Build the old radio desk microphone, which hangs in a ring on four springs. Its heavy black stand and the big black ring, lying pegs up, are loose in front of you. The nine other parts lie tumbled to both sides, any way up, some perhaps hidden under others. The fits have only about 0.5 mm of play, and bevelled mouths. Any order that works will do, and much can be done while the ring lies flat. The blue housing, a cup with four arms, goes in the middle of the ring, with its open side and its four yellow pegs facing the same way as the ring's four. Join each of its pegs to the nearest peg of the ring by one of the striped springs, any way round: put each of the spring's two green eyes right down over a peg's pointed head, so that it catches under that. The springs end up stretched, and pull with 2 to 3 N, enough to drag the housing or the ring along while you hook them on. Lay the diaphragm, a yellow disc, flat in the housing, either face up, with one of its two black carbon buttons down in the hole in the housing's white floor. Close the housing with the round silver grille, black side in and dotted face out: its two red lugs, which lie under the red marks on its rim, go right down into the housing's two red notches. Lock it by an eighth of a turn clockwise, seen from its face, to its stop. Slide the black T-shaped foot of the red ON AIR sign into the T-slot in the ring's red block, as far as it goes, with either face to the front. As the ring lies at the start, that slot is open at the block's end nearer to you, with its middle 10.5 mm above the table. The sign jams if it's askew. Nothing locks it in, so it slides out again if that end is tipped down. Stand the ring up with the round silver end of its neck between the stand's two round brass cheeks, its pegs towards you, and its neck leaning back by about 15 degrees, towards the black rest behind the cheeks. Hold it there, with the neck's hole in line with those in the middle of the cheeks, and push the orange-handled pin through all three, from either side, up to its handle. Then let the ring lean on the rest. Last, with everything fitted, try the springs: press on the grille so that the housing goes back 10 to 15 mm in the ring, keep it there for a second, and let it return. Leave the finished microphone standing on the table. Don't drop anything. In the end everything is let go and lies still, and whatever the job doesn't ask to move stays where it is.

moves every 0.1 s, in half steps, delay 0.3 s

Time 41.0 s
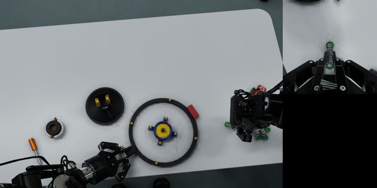C573 R577759297486599501487499401016e584638274 L491761277570557543448500585020e407675242

hold
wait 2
R483488494498502496490
R461476492497502494490
R436476493499502494490
R428482492499502492490
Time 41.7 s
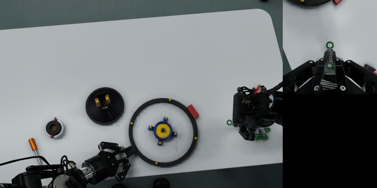C573 R577755296488599502485500401016e583632273 L491761277570557543448500585020e407675242

R433486489499500492490
R433490489499498492490
R429492486497500490490
R431494489497500492490
R431494489499500492490
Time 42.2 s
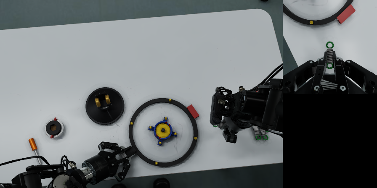C573 R561750294495600500482500402016e572627274 L491761277570557543448500585020e407675242

R431496489499500490490
R433496487499498492490e464508502
R445502490499500494490e477516506
R453510491498502496490
R463512492498500496490
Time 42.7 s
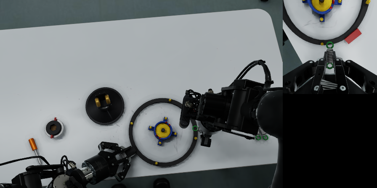C573 R545749291504600499480500402016e560627275 L491761277570557543448500585020e407675242

R469508493498500496490
R474506495e503522506
R484504496e517520508
R490508497
R494512499498502498490
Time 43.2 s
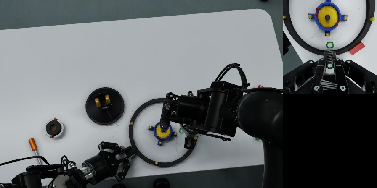C573 R536750289508600498479500402016e555631276 L491761277570557543448500585020e407675242

R490514497
R488514495e511526507
R490514497e517526508
R494510497
R496504498
